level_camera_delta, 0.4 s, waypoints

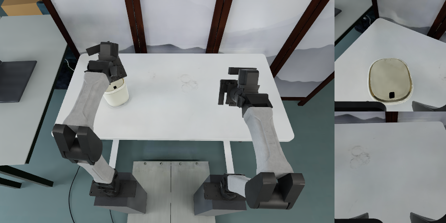R 259 664 455, 4 69 72, 100 0 -5, 74. L -263 639 559, -37 66 65, 87 1 49, 74. Camera 869, -1 86 52, 100 2 0

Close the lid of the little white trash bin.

R500500500 L507495475501499501500
